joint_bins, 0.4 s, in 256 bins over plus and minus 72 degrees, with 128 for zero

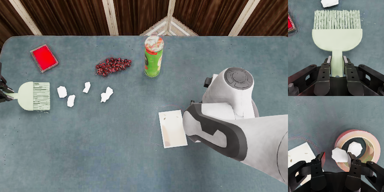R joints 11 9 -3 -146 1 155 -25, 451 -187 70, 0 0 -100, -23 -97 0, 46. L joints 18 19 18 -123 -20 136 80, 457 561 106, 4 -14 -99, -96 -27 0, 21. Camera 204 20 859, 36 3 -93, 9 -100 0

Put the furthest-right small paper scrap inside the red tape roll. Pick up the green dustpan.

128 131 128 128 128 131 128 138 128 128 128 128 128 128 128 0
